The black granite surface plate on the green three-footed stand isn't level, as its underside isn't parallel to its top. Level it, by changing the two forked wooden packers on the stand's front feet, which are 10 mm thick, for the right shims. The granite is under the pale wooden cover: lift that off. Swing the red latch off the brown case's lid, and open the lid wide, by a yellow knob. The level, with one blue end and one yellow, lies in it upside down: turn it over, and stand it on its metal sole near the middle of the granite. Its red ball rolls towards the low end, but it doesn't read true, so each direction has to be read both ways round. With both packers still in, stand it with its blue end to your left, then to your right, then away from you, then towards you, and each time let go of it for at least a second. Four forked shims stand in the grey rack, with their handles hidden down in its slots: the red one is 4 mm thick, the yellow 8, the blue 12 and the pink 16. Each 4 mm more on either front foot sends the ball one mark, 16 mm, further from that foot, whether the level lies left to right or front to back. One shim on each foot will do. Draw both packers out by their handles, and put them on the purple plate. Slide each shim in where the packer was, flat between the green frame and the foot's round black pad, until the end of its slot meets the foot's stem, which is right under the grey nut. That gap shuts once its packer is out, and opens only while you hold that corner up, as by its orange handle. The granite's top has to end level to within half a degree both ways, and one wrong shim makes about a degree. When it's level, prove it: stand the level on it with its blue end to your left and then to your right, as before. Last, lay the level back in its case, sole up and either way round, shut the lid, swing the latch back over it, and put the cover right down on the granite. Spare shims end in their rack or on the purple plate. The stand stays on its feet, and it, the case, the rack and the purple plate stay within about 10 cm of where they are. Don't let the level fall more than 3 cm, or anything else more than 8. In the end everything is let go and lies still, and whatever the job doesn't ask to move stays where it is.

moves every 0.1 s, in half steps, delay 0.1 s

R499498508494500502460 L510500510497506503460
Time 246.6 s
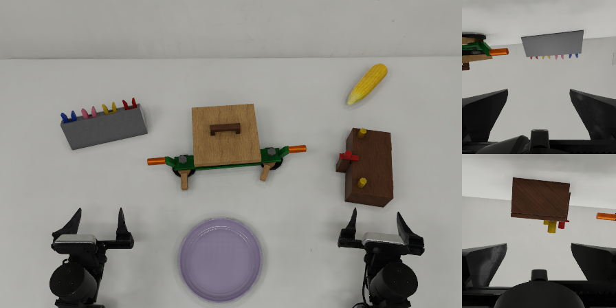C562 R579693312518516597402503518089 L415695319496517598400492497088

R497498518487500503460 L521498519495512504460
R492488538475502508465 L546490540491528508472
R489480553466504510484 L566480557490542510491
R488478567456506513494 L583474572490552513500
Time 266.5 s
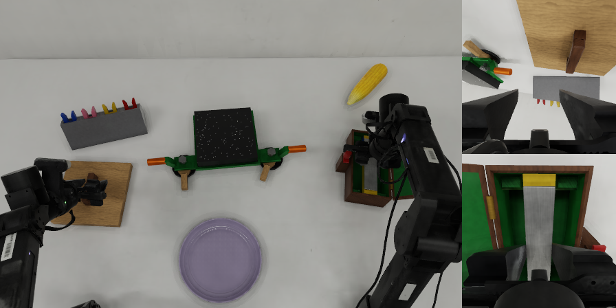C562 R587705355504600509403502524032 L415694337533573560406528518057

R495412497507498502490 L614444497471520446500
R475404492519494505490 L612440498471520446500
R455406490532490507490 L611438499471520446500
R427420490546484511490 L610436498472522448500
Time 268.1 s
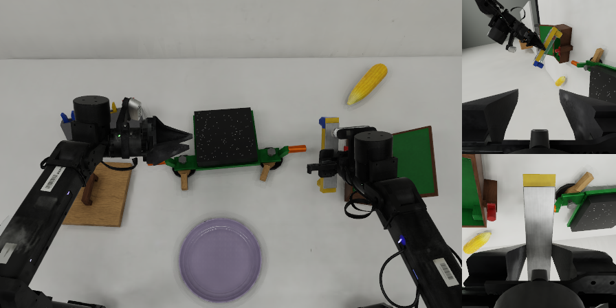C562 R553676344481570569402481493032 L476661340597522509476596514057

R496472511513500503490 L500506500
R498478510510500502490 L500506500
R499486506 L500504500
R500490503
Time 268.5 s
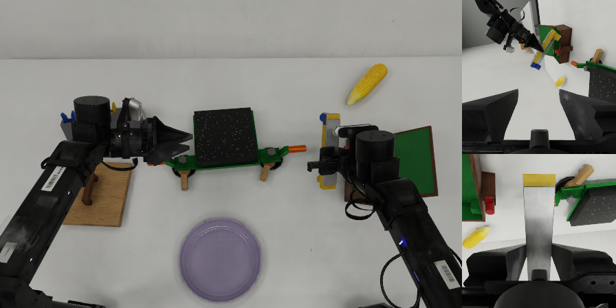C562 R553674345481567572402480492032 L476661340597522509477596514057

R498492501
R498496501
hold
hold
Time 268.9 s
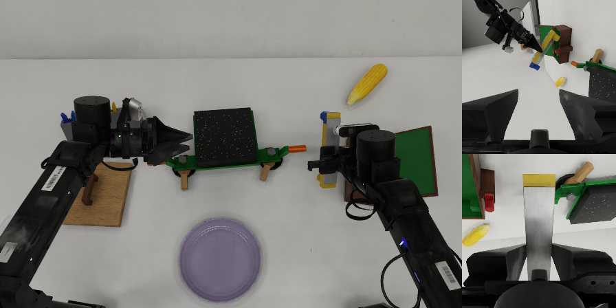C562 R553673346481566573402480492032 L476661340597522509477596514057

hold
R493498498505498496490
R488496495511494491490
R475492489523490484490
R466490487531488475490
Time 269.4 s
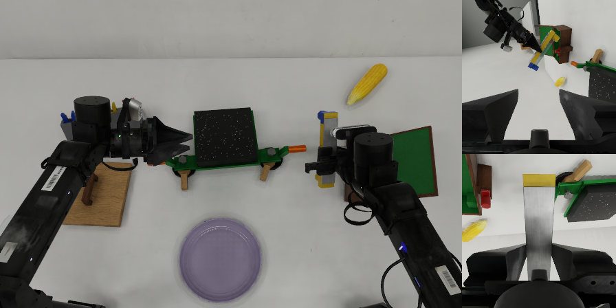C562 R551672345480562576402483488032 L476661340597522509477596514057

R460484486540486470490
R459478488546486467490
R460478486549486465490
R460476486549486465490
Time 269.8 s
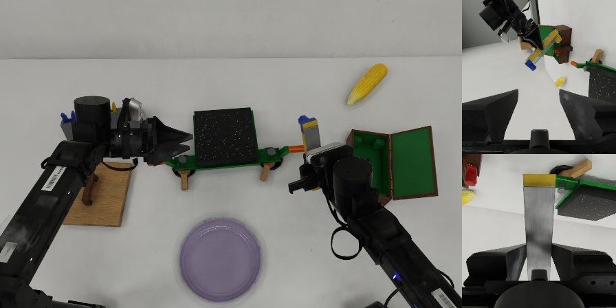C562 R541669340480546587403505475032 L476661340597522509477596514057

R457474486549486465490
R457472486549488465490
R459472485550488466490 L502498496498502504500
R459472485549486468490 L502494490495504507500
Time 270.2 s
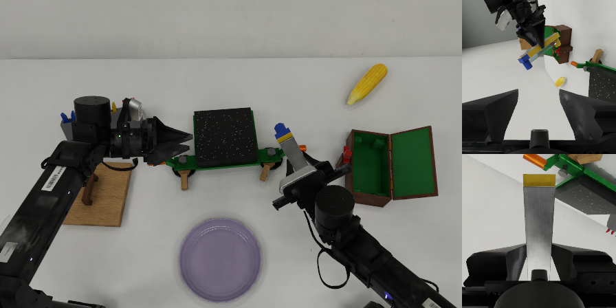C562 R529666334476521595412537469032 L476661339597523508476596513057

R458472483549486468490 L506488479490508510500
R456472482550486466490 L509486470487512516500
R455474480550486466490 L512484459482516520500
R454472479550486466490 L512484451479518522500
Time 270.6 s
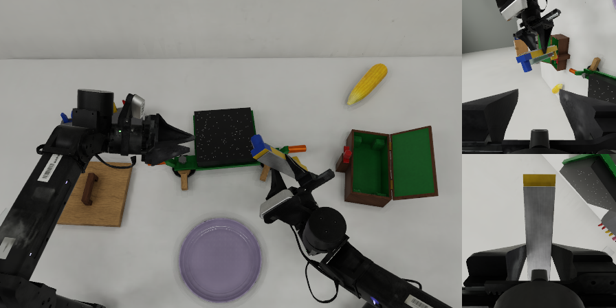C562 R521664331468501595424559474032 L477658336596529501471595510057

R452472477550484466490 L517492452481516521500
R451472475549484468490 L523500455482514520500
R452476477546484467490 L530508470489508515500
R455480477544484469490 L533514480494504508500
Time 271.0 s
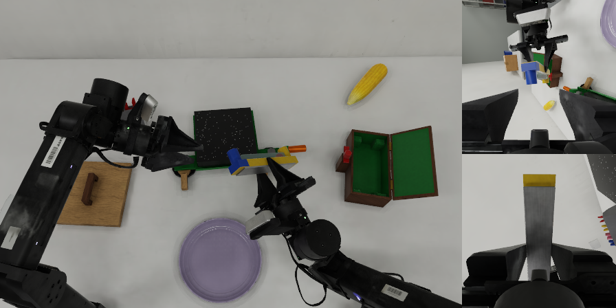C562 R511661326456481588440579487032 L481655328591539488461592504057

R468486483532488476490 L526514491
R479492487523492484490 L520510496
R489498493512496490490 L510504500
R495502497506498495490 L504502502
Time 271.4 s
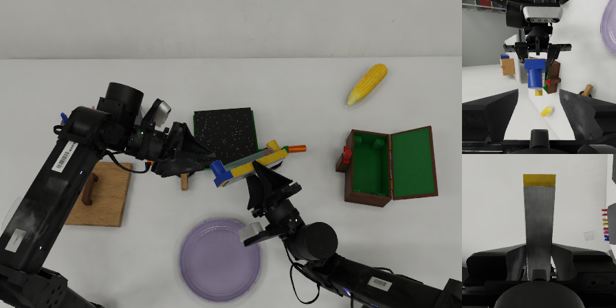C562 R506659323447472580452588499032 L485657325590541485459591503057

hold
R500504500
R500504500
R500506500
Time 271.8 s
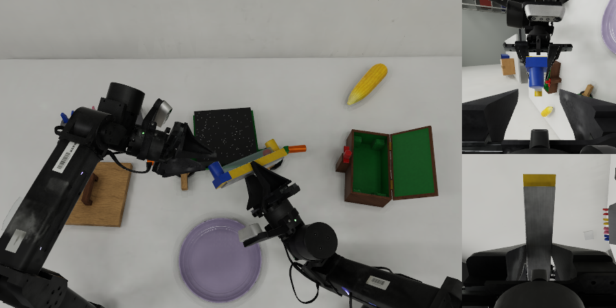C562 R505659323446471579453588500032 L486657325590541486459591503057

R500506500
R500504500
hold
hold
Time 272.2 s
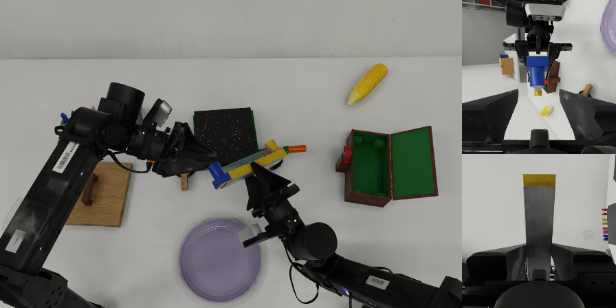C562 R505659323446471579453588500032 L486658326590541486459591502057

hold
L510502497
L519506495
L535512492
L546518490
L552518491
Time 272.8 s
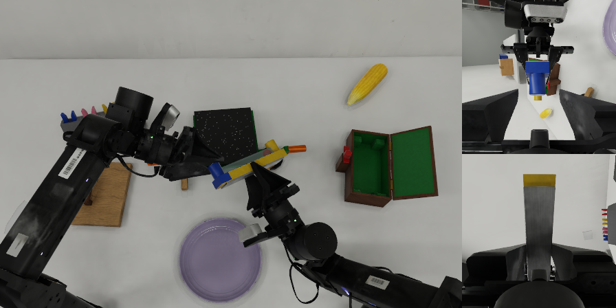C562 R505659323446471579453588500032 L490660324590542485458591502057

L548516492
L536512494
L527508496
L516504500
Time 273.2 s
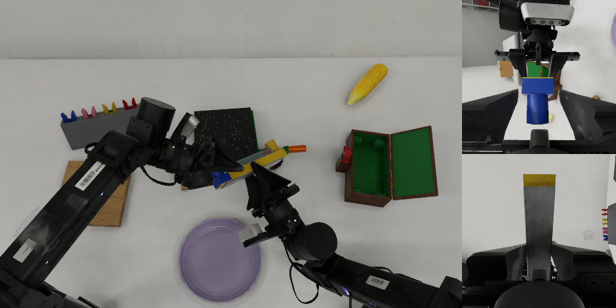C562 R505659323446471579453588500032 L499663321590542485458591502057

L508502501
L503500503502498499460
L501498502502500499460
L501498502500500500460
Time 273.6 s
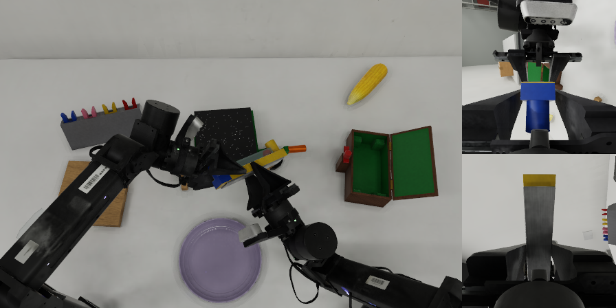C562 R505659323446471579453588500032 L500664321590541486459591502032

L500498503500500500469
L500500503500500500469
L500500503500500500469
R500500500500500500527
R500500500498500501527
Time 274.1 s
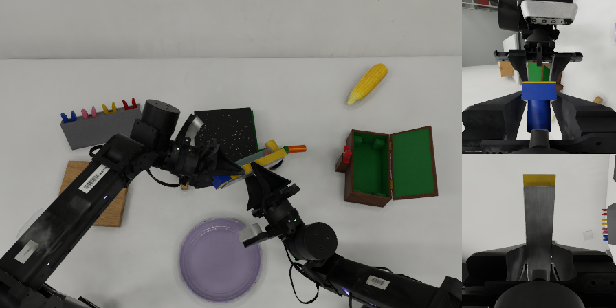C562 R505659323446471579453588500033 L500664321590541486459591502032

R500500500500500500522
R498508501496500498505 L502492499
R505514491 L502490499
R513518481 L503490497
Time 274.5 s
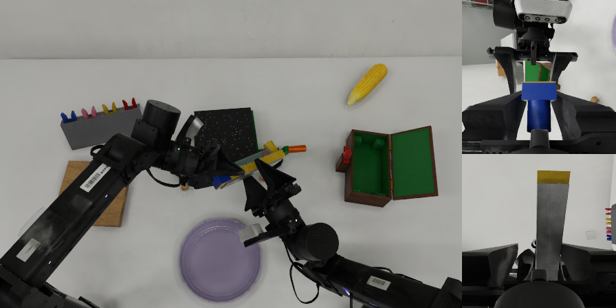C562 R506658322446470579452588501057 L500665321589543486457590501032

R528526474492500499500 L499498506509504498490
R540532473487500500500 L496506514514508499490
R545540502471496503500 L488522533528516500490
R548544533457492504500 L483536548540522501490
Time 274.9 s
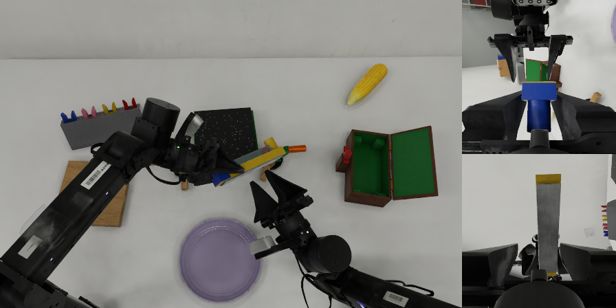C562 R513660318446472580450586496057 L499667325589544487457590510032

R541554557443484506500 L479544556549528503490
R536556566437480508500 L479546556554532502490
R535556567434480511500 L479546556554534502490
R535556564434480511500 L477548558554532502490
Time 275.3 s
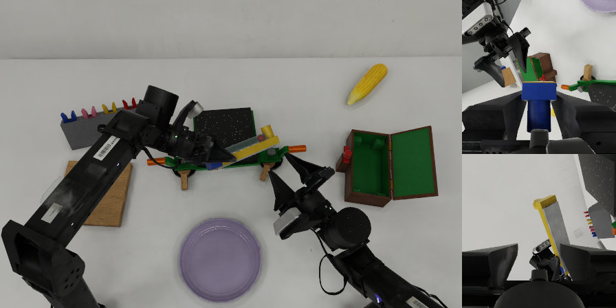C562 R522663330442492581447579469057 L495675337586550487458582539032

R539554563432480512500 L477550558555532504490
R540552561432480512500 L476550559555532504490
R538552559433480514500 L477550558552532504490
R538552559433480514500 L477550558552532504490
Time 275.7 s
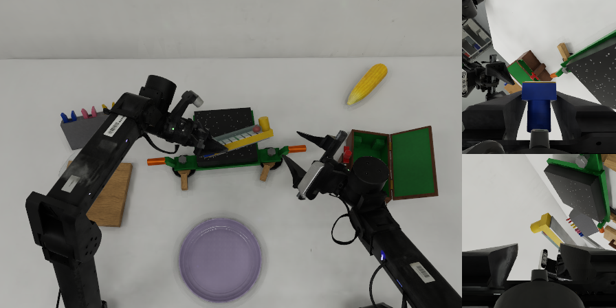C562 R531669346433517572446556437057 L491684352582557490467561572032

R541550557433480514500 L479550559552532504490
R540548552433480514500 L479550559551532502490
R537548548435482512500 L479550556549532503490
R536546543438482513500 L479550556549532503490
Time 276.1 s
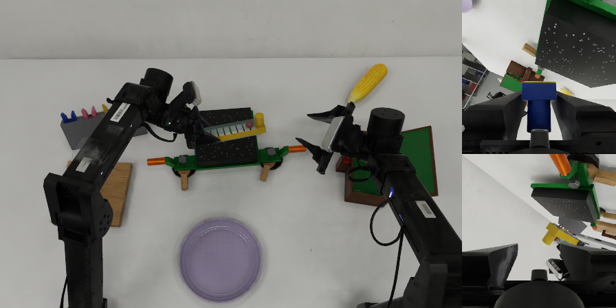C562 R541674362425536555450524416057 L487693366578562495481531593032

R526538525452486511500 L483548548544528503490
R515530509464490509500 L485546541537524504490
R503516497478492505500 L490540526524518501490
R498510491490494503500 L497532513512512498490
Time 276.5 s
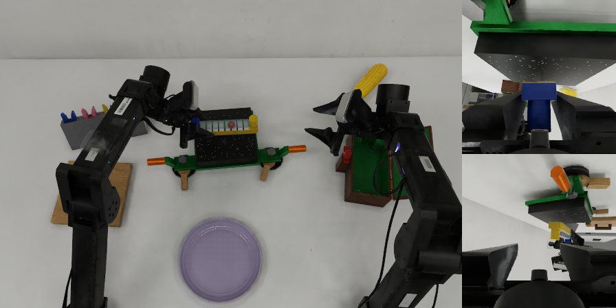C562 R546679371420544540455499411057 L483701377576565501496503600032

R500510490494498502500 L502526499502506496490
R499510493 L505524493
R498508494 L505518491495502497490
R498506494 L505510491495502497490
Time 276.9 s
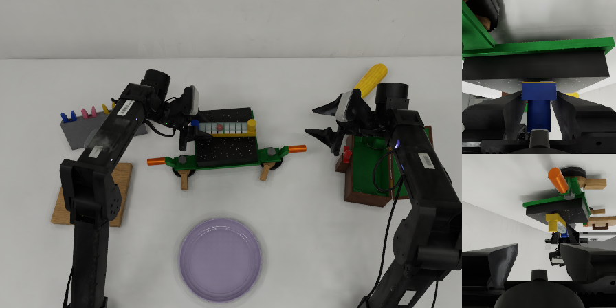C562 R546680371419545538456498410057 L483706379575566502499498600032

R498504494 L505506491495502497523
R499504496 L504504489493502498523
R484506500496494498500 L504504489493500498518
R471508503496488495500 L500510487491500502500
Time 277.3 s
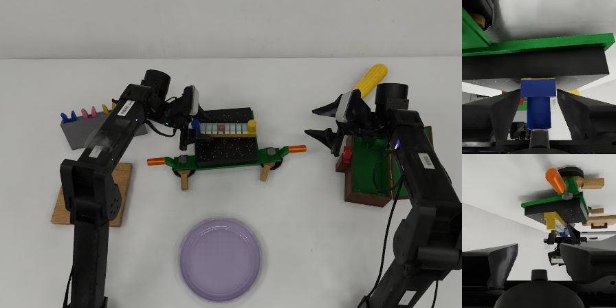C562 R546680370419545537457496410057 L483705379577564503500496600052

R440514508498478488500 L494508487490500503500
R418520511497470484500 L489502486490500503500
R404526512496464480500 L474488490491500502500
R402530511495464478500 L462476492491498502500
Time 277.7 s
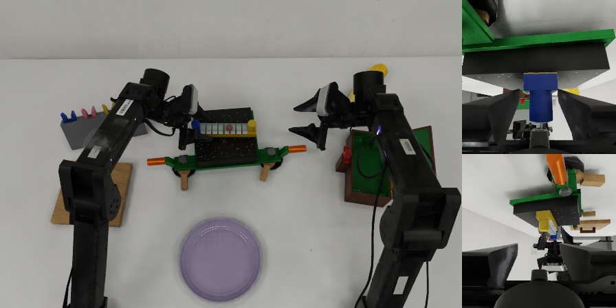C562 R532681373416550524471497404057 L482703379577564502500497600053

R417528506495468478500 L454466491491498502500
R430526503495472481500 L451466488491500502500
R455522498494480487500 L460476486491502502500
R473520496494488489500 L469490484490502503500
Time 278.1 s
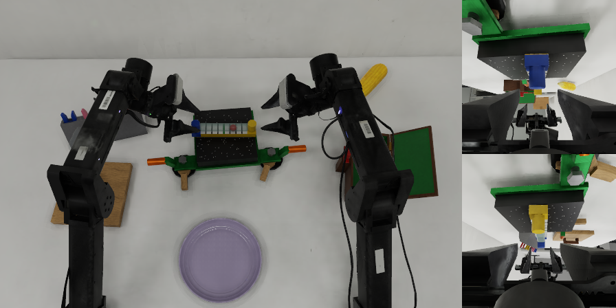C562 R514685376419559504493497400057 L473693380577563503499496600053

R490514498496494493500 L484506487490500503500
R499510496 L495512488491500502500
R500508497 L498514491493500501500
R502508499 L499510493493500501500
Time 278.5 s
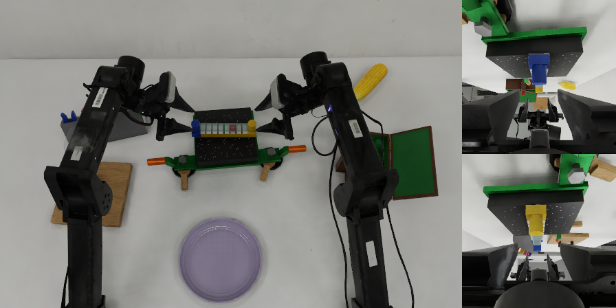C562 R512685376421561502495496400057 L471693379577564502500497600053

R503508500 L499508493493500501500
R501508502 L498508491494500502500
R500506500 L499510493
R502506499 L499508496
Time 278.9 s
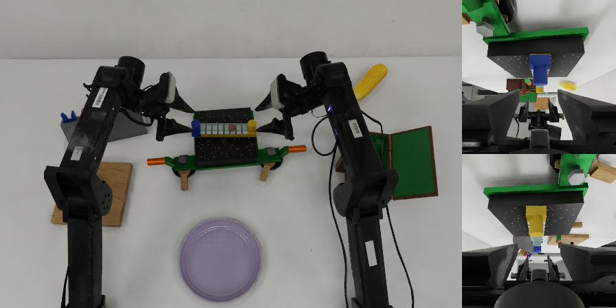C562 R512686376421561501495496400057 L471693378577564501500499600053

hold
R498496501
R498496501
R501496502
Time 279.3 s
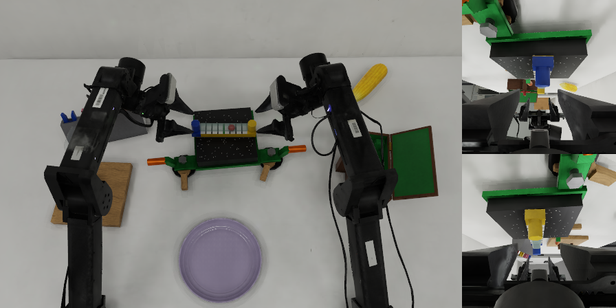C562 R512687376421562501495496400057 L471694378577564500500500600053

hold
hold
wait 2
R490508500
R483516501
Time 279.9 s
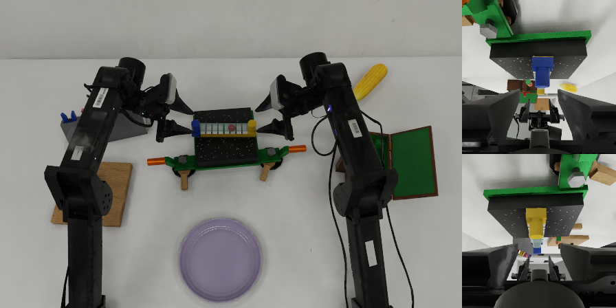C562 R512687376421562501495496400057 L471694378576565500500500600053

R465532508500502503500
R451542509
R448542512
R455538511503502503500
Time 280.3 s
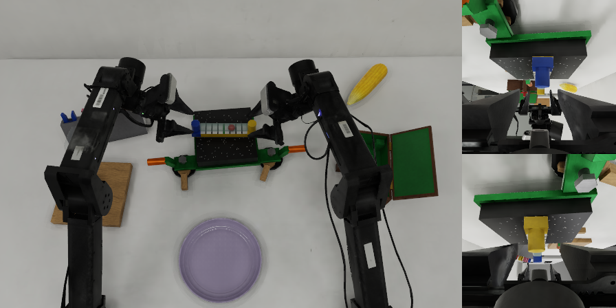C562 R506694377421561501495495400057 L471694378576565500500500600053

R469530510
R479524509
R488512507
R493510504
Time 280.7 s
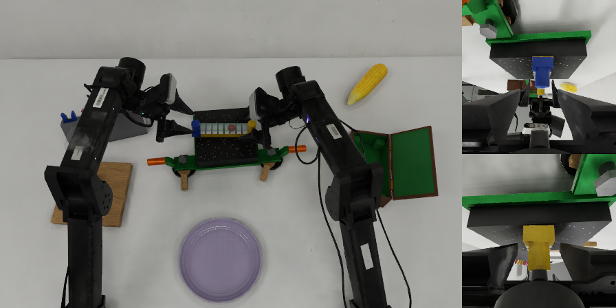C562 R500699377420560502495496400057 L471694378576565500500500600053

R496508501500500500460
R497504503500500500460
R500502503500500500460
R500504503500500500469
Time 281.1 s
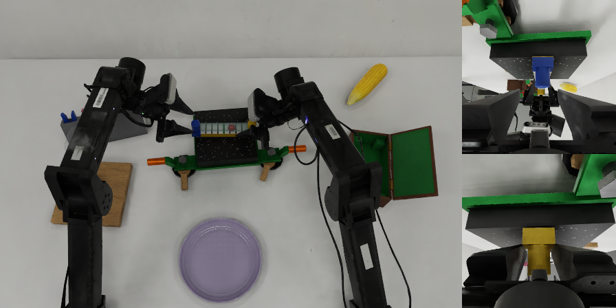C562 R500699378420560502495496400032 L471694378576565500500500600053

R500504503500500500469
R500502503500500500469
R501498502
R503492500500502500490
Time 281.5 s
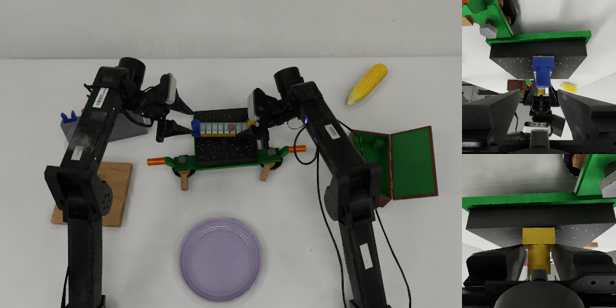C562 R499700378420560502495496400032 L471694378576565500500500600053

R502486496500512500490
R499480493498520501490
R498476491498536501490
R494476492503548503490
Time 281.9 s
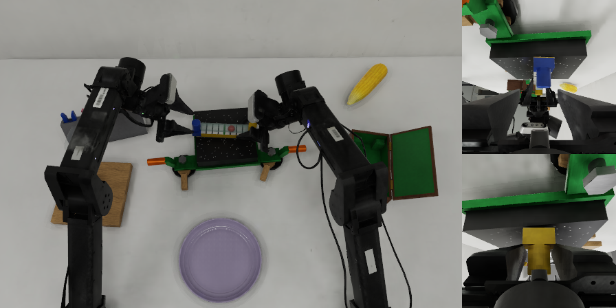C562 R500699376421561507487494401032 L471694378576565500500500600053

R490476498505556503490
R488476502505560503490
R488476502505562506490
R488476502505564506490
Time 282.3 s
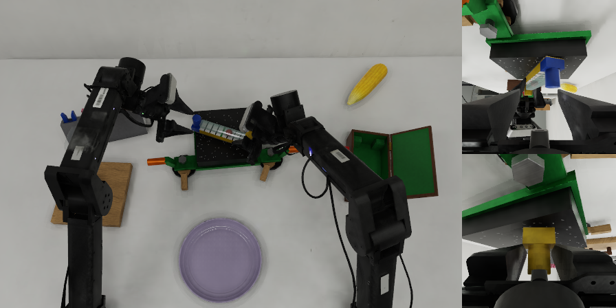C562 R499699370429563531456494411032 L471694378576565500500500600053

R487476503505564506490
R488478505505564506490
R492482506505560506490
R492486506505556506490
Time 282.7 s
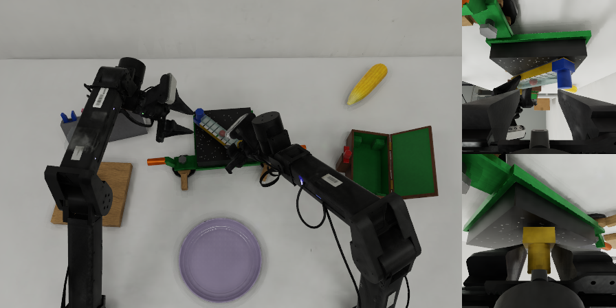C562 R496699366445563554427495432032 L471694378576565500500500600053

R498490510507542505490
R503496510507530505490
R506498511505516503490
R505500509504508502490
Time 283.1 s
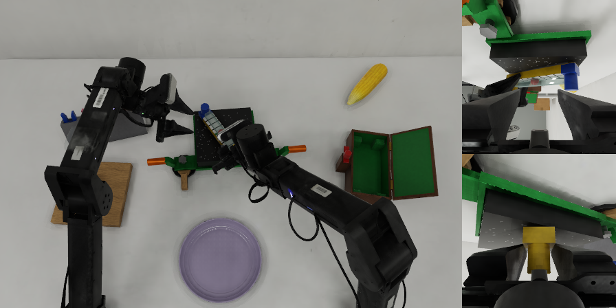C562 R495699366457562566414494450032 L471694378576565500500500600053

R502500506503504500523 L502494499499492498500
R502498506503504500523 L503488497499484498500
R502498506503504500519 L506474492502466499500
R502494506 L511464488504452499500
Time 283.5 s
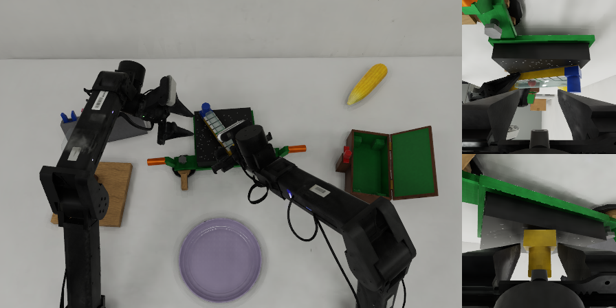C562 R495700366459561567413494451051 L471695376576565504493503600053

R506486498 L519468485506442498500
R508480491 L522476482507436496500
R520456473 L521486478505432496500
R531436459501498502500 L518484478505430496500
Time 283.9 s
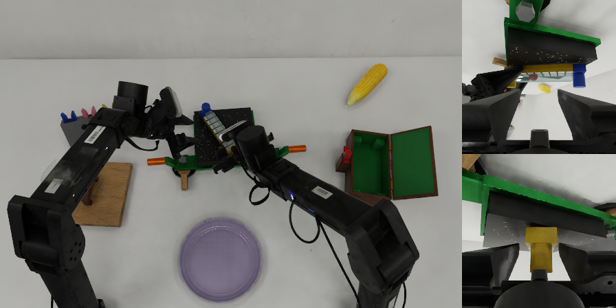C562 R496698365459561568412495452053 L473692369569566530460500592053

R551426461503488503500 L517482476505430493500
R565428469505480503500 L517482473505430493500
R593450496508466504500 L517482476505430493500
R604468513509454505500 L517484476505430493500
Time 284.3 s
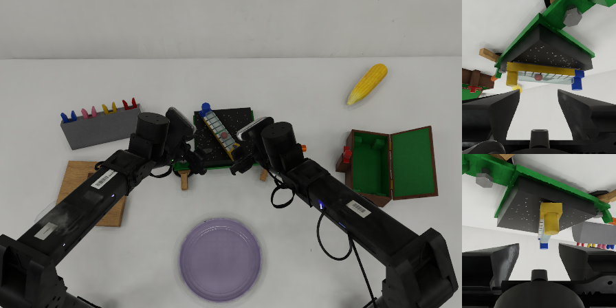C562 R509683360450556566418494443053 L477691359547566558424499564053

R616486524511448507500 L521486488505430493500
R617490523512444508500 L527484498505428493500
R609490522515444509500 L532484510505428493500
R602494517513444510500 L534486513503428495500
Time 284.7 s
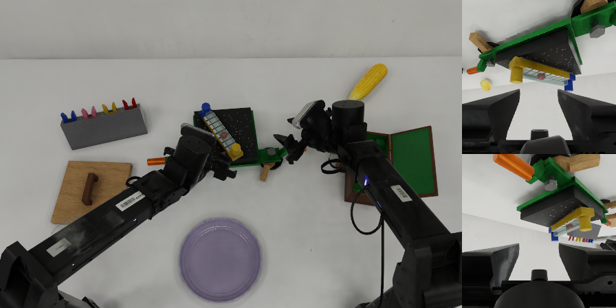C562 R532682367433551554435493424053 L482691356524566571406498534053

R573494507509456508500 L534490513503428495500
R549496496505468506500 L532492510505428496500
R515494490504480505500 L525496508503430497500
R500496490501490504500 L521500506503430497500
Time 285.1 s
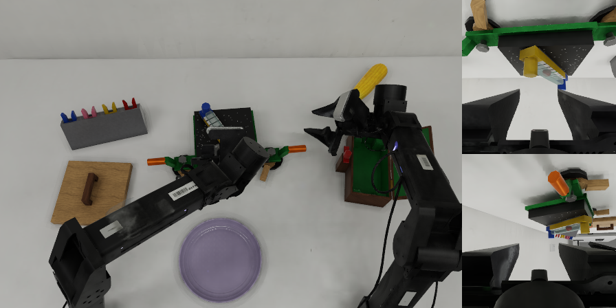C562 R546681371420545538455496411053 L493690356490565575401498489053

R495496491 L508510501503436500500
R495494494 L500520497504442502500
R495494494 L489518496504456502500
R495496494 L485512497504468502500
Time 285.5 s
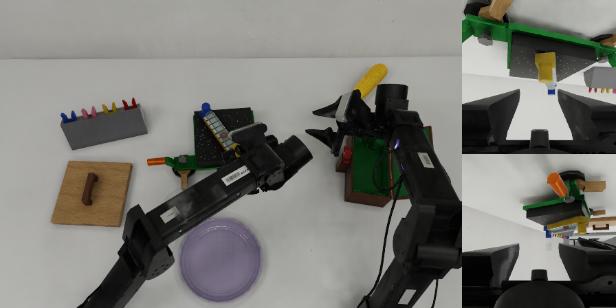C562 R546682371419545538456496410053 L497694356468565569409499459053

R496496495 L487498500505482503500
R497498497 L487492500505492503500
L491492502505496503500
L495490504507498502500
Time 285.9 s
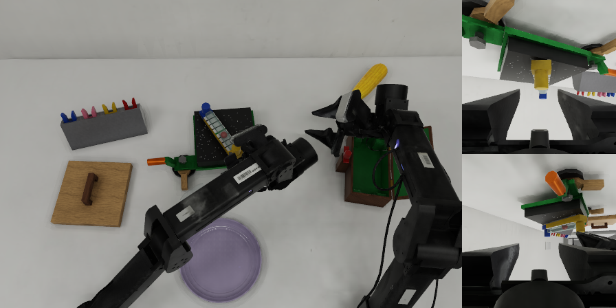C562 R546681370418544537456495410053 L496695355461565565413498450053

L495488504507498502500
L495490504
L497490503
L497494503
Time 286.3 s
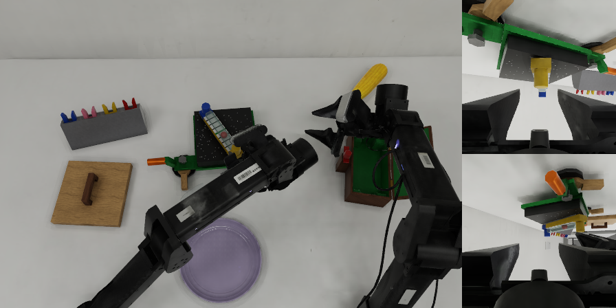C562 R546681370418544537456495410053 L495695355460564566414498450053

hold
hold
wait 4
L495508507
L490516513498498501500
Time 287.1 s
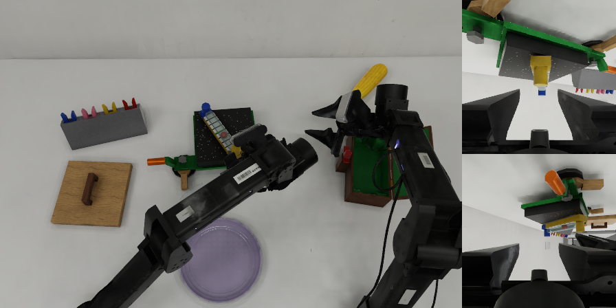C562 R546681370418544537457495410053 L495694355460563566414498449053

L482530528498496501500
L475544539497494503500
L473552540
L478548536498496501500
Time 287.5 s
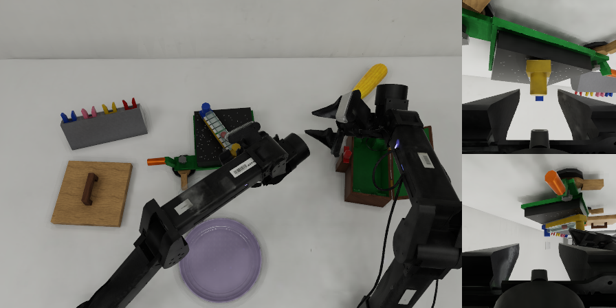C562 R546681370418544537457495410053 L490701361456563564416497446053

L489536525
L497526518
L498522510
L499516506
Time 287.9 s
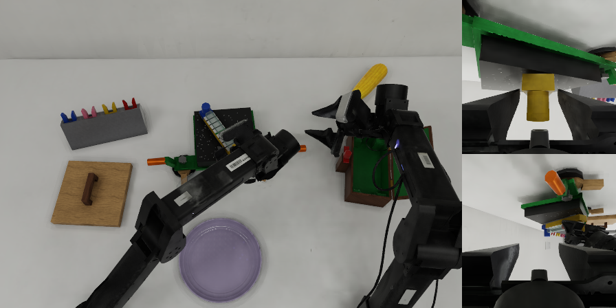C562 R546681370418544537457495410053 L488705365455562564417497445053

L501510502497502500460
L503504500499502498460
L503502500499502498461
L503502500499502498469
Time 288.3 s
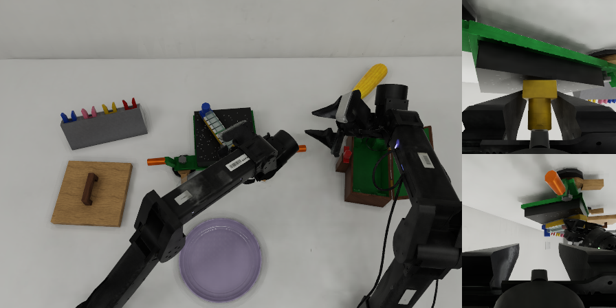C562 R546681370418544537457495410053 L487707365456562564416497445032

L503502500497502500469
L503502500499500498469
L502496499
L502492499500502500490
